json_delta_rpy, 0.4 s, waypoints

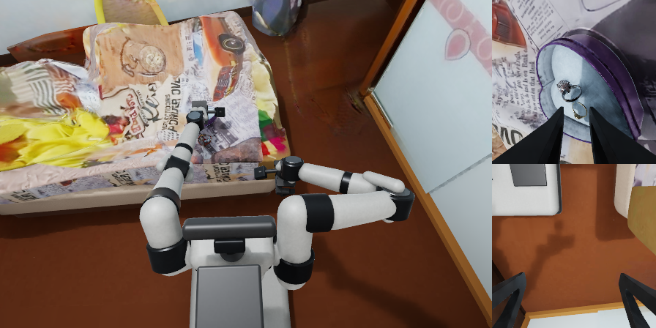R 294 -180 118, -4 0 -100, 100 -2 -4, 89. L 686 149 38, 53 1 -85, -85 0 -53, 24. Camera -156 -25 1171, 45 -2 -89, -3 -100 0

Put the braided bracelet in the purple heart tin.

{"left": {"position": {"x": 6.6, "y": -7.1, "z": 32.8}, "rotation": {"roll": -0.1, "pitch": 0.0, "yaw": -0.3}, "grip": 0.28}}
